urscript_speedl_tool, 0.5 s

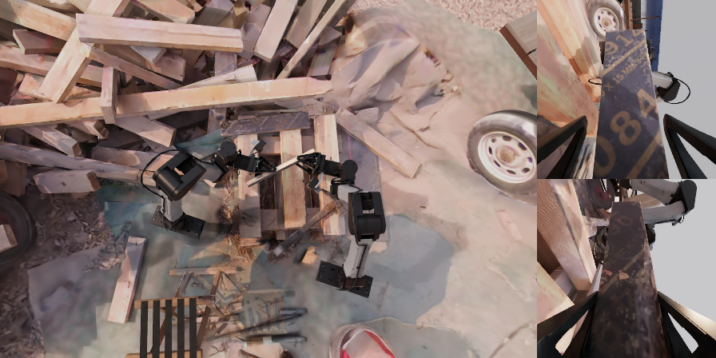R 120 1037 293, -97 -3 22, 2 -100 -6, 75. L 16 1039 254, 96 6 -27, 4 -100 -9, 98. Camera 1168, 0 98 21, 100 0 0

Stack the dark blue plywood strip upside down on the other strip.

speedl(in_tool([0.000, 0.000, 0.000, 0.00, 0.00, 0.00]), a=5) # right
rq_move(166) # right
speedl(in_tool([-0.008, 0.002, 0.005, 0.00, 0.00, -0.01]), a=5) # left
rq_move(167) # left
